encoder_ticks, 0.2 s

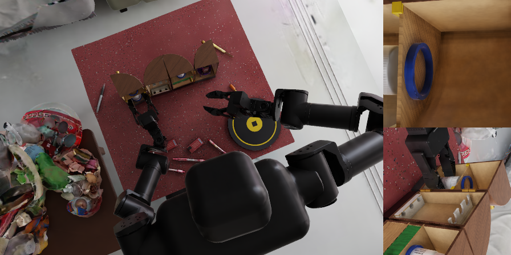R joints -11 -74 55 -127 -45 4 -1, 348 -112 200, 52 71 -47, 81 -59 0, 39. L joints -13 15 -53 -56 26 -33 42, 516 146 68, 98 11 -13, 11 -99 0, 45. Camera 138 42 1349, 12 -5 -99, -38 -92 0
1926,1207,2669,598,1533,2097,2036,39,1895,2219,1450,1415,2349,1677,2527,45

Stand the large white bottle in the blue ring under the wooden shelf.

1926,1207,2669,598,1533,2097,2036,39,1895,2223,1449,1404,2344,1685,2535,54
